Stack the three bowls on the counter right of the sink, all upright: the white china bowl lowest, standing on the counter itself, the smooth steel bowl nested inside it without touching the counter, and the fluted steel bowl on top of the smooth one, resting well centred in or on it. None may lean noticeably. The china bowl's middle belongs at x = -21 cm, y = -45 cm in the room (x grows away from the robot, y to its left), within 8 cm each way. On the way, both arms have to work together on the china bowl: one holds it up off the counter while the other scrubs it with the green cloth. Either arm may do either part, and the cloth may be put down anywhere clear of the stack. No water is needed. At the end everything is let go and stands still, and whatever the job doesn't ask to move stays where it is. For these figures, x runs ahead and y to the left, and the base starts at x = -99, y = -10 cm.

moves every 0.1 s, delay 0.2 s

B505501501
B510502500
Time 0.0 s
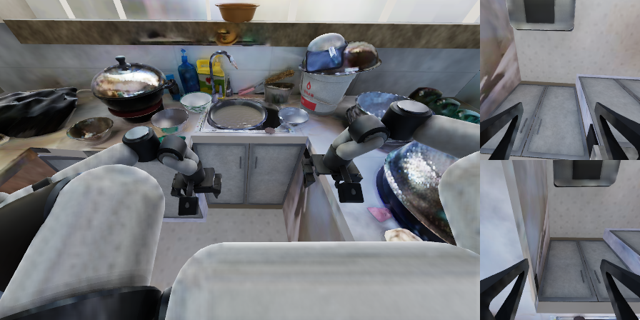C546 R560602323499600501400499500090e621540265 L471615321505600499400505497090e410558261

B515502500
B518503500
B519503500
B519503500
B518503500
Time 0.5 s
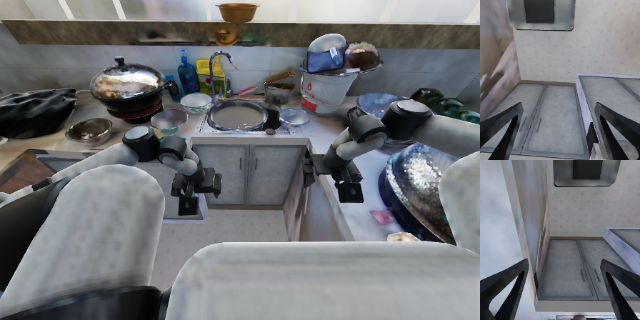C547 R561605322499600501400499500090e622543264 L472618320505600499400505497090e411561259

B518504500
B518504500
B519504500
B519503500
B519503500
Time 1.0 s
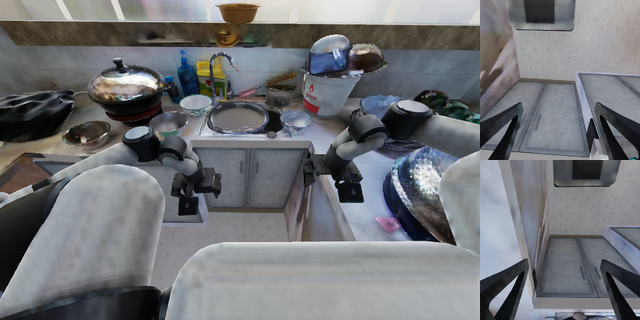C546 R560606324499600501400499500090e622543266 L471618321505600499400505497090e411562260

B519503500
B518503500
B518504500
B518504500
B519504500
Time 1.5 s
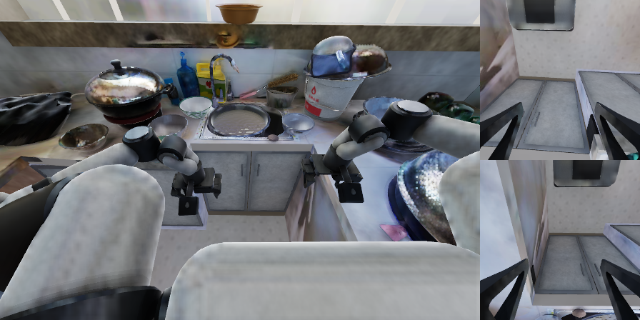C546 R558600326499600501400499500090e620538268 L470613323505600499400505496090e409557262

B519503500
B519503500
B519503500
B519503500
B519503500
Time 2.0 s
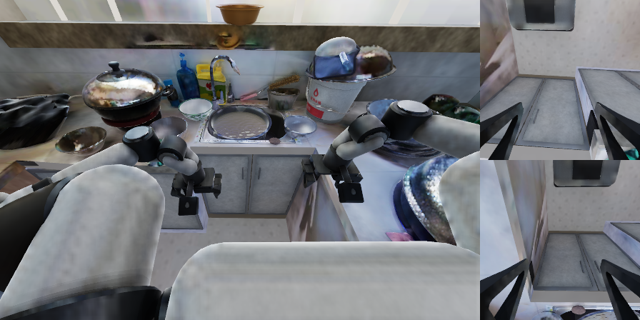C545 R558602323499600501400499501090e619540264 L470615322505600499400505498090e408558262

B518503500
B518504500
B518504500
B519504500
B519503500
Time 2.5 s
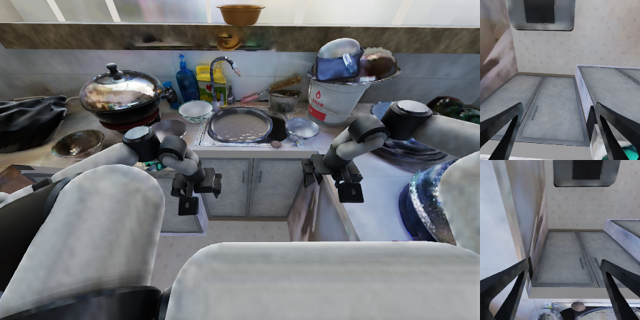C546 R559601323499600501400499500090e621539265 L470614320505600499400505496090e410558259

B519503500
B519503500
B519503500
B518504500
B518504500
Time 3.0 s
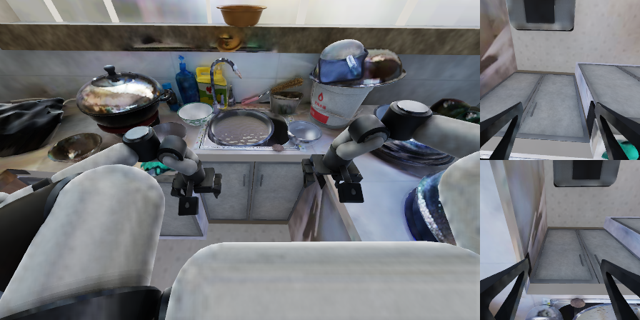C546 R564603319499600501400499502090e625540260 L476616319505600499400505499090e414559259

B518504500
B519503500
B519503500
B519503500
B519503500
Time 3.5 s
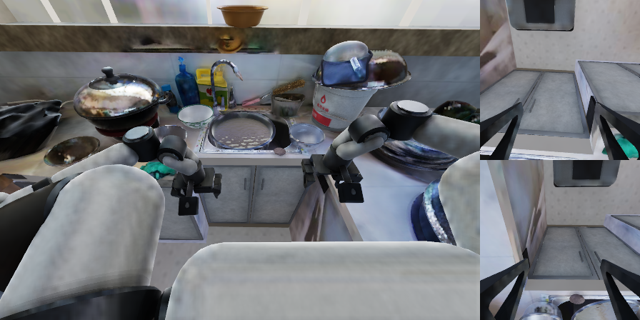C546 R561601323499600501400499500090e622539264 L472614321505600499400505497090e411558260

B519503500
B518503500
B518504500
B518504500
B519504500
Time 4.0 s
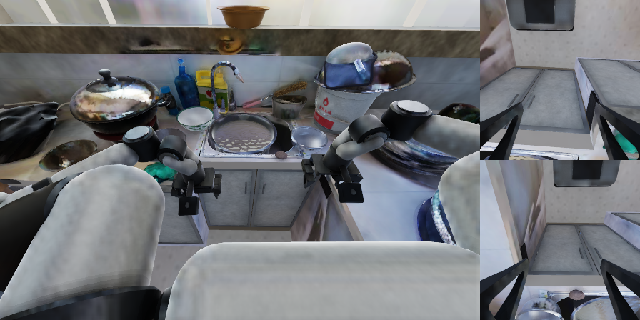C546 R560604325499600501400499501090e621541266 L471616324505600499400505498090e410560264

B519503500
B519503500
B519503500
B519503500
B519504500
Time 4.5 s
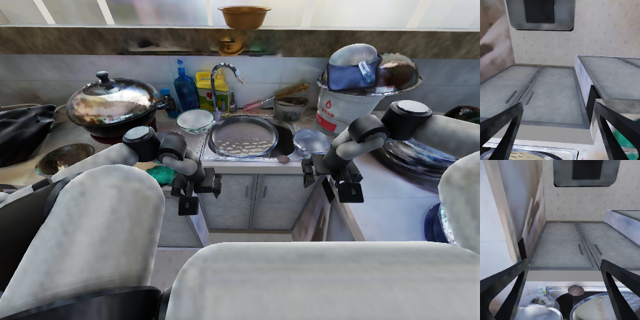C547 R558605324499600501400499501090e620543265 L470618322505600499400505498090e409562262

B518504500
B518504500
B518503500
B519503500
B519503500
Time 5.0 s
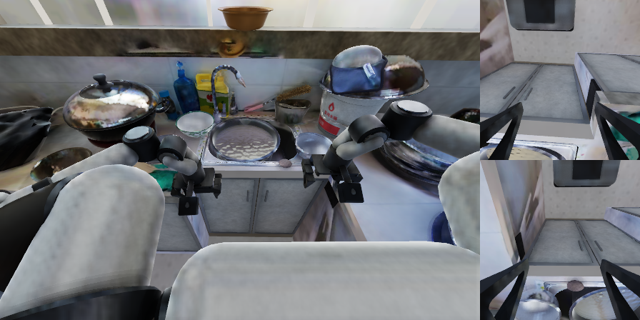C545 R558602325499600501400499501090e620540266 L470615323505600499400505498090e408559264

B519503500
B519504500
B519504500
B519504500
B519503500
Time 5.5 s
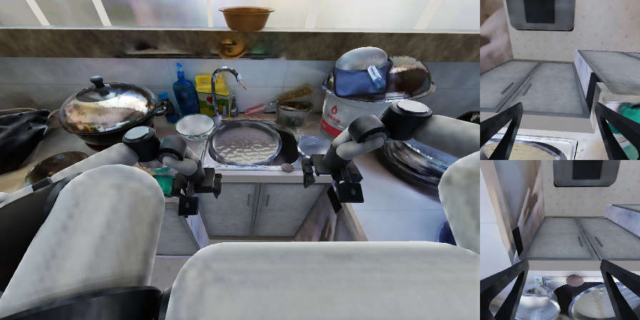C546 R559602325499600501400499500090e621540266 L470615323505600499400505497090e410558262

B518503500
B518503500
B518503500
B519503500
B519503500
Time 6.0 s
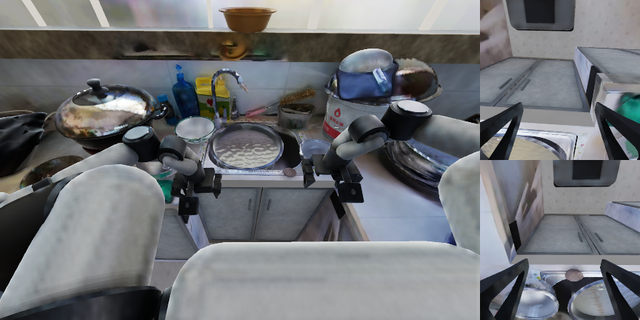C546 R557607328499600501400499500090e618544269 L468619326505600499400505497090e407563265

B519504500
B519504500
B518504500
B518503500
B518503500
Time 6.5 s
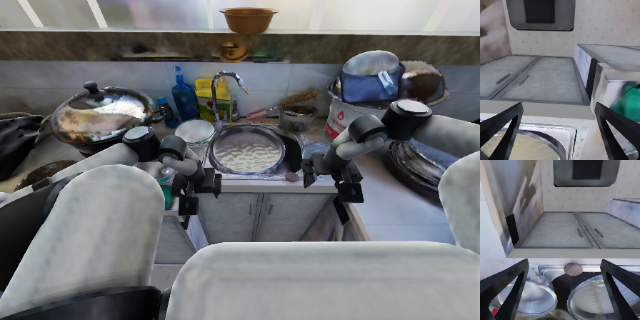C545 R561602324499600501400499500090e622540266 L472615322505600499400505497090e411558262

B519503500
B519503500
B519504500
B519504500
B519504500
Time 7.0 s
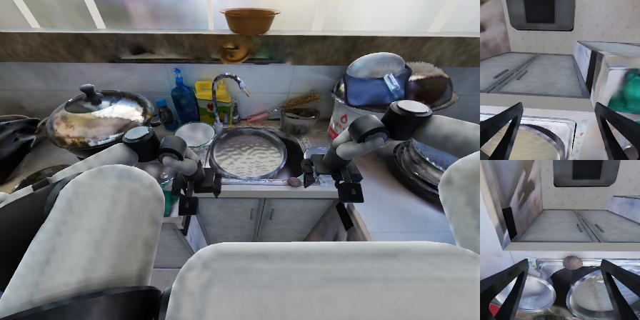C546 R564607319499600501400499500090e625544260 L475619317505600499400505497090e414563256

B519503500
B519503500
B518503500
B518503500
B518503500
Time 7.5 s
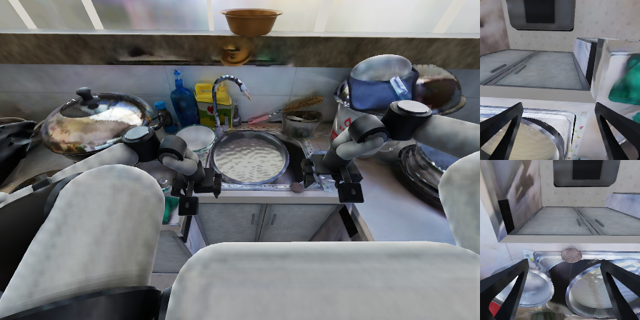C546 R560602325499600501400499500090e622539267 L472614323505600499400505497090e411558262

B518503500
B519504500
B519504500
B519504500
B519503500
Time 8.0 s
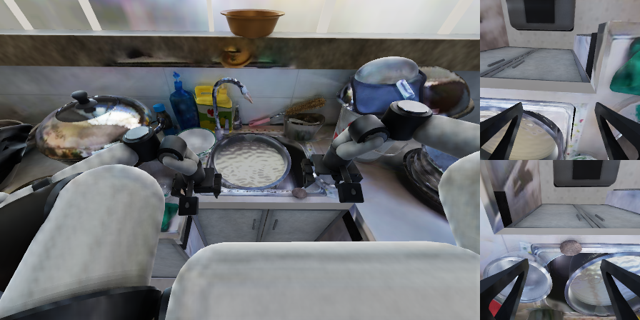C546 R563603326499600501400499500090e625541268 L474616323505600499400505497090e414559263

B519503500
B519503500
B514503500
B509502500
hold
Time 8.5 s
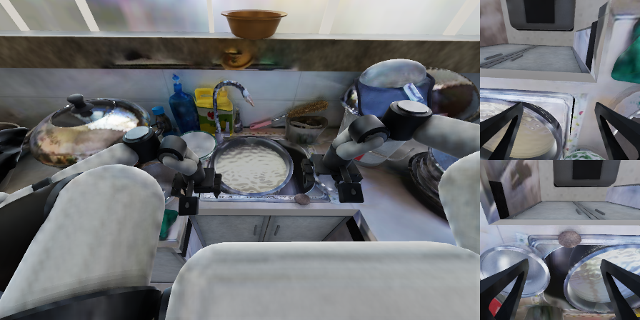C546 R559603326499600501400499500090e621540266 L471616323505600499400505497090e410559262

hold
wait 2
L499500499e499496501
L496501497498500501500e496483502
L490501494496498502500e494465504
L478499495497495503500e493448501
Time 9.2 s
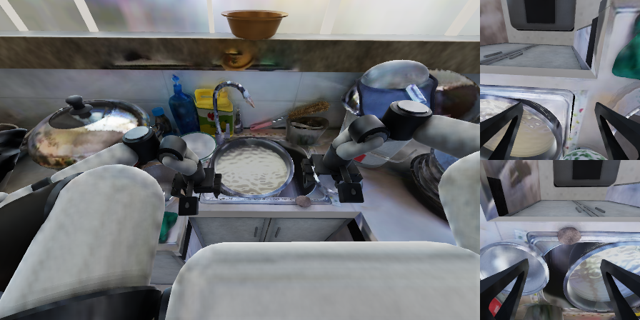C546 R559603323499600501400499500090e620541264 L471617318506600495400506498090e409552260

L464496495498492505500e494435496
L453494491498489506500e499428489
L444489491500485506500e504427480
L440482492504482505500e510430472
L441479492506481505500e514438467
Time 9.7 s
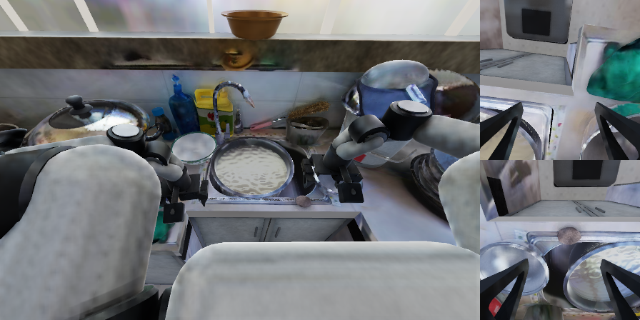C546 R559603323499600501400499500090e620541264 L456616312503599490401502483090e408529256

L447477492507483504500e515451467
L458482491506486502500e514464472
L473488493504491501500e510479481
L486494500503496502500e504492491
L497498501
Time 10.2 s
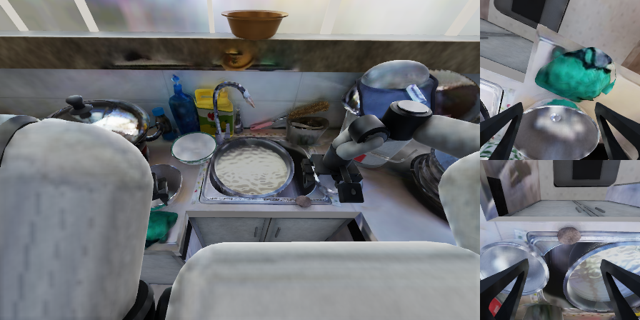C546 R559603323499600501400499500090e620541264 L434608307501600498409500458090e413507245

hold
L499499502
L499500502
hold
hold
hold
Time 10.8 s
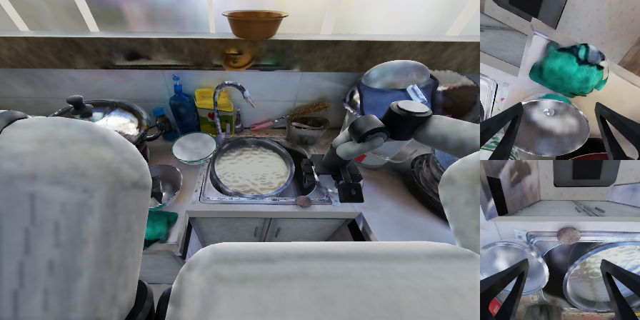C546 R559603323499600501400499500090e620542265 L433608307500600499410500457090e414505243

hold
R497500501500501501500e500501501
R490498506500504505500e499504503
R480496512499508510500e497508507
R468493518498511515500e494511512
R458489524497514518500e492514516
R449483530497516521500e488515521
R441480534496517523500e485514526
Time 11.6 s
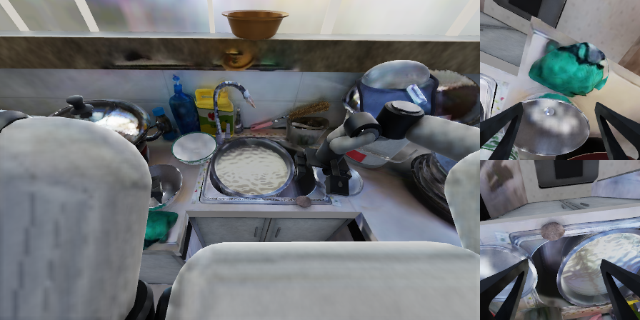C546 R545601330479598499404479519090e617546270 L433608307500600500410500457090e414505243

R436479535495517523500e480513530
R431478534493516521500e476510534
R427479532492516519500e471506538
R424482529492515516500e466501540
R424487524493514512500e461495540
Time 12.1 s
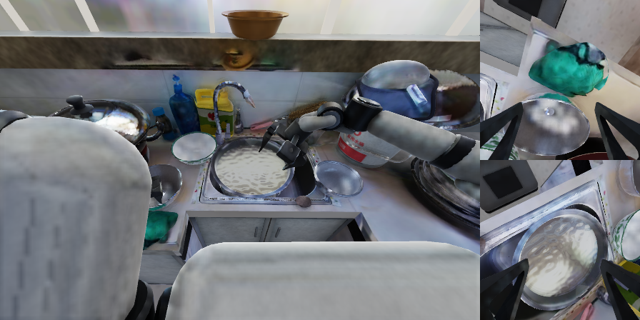C546 R517594345448585499425455549090e607550283 L433608307500600500410500457090e414505243

R426493518494513506500e457490539
R430500513495512501500e453485536
R436506508498511497500e451481532
R446511505501510493500e450477527
R456514503504509490500e450475522
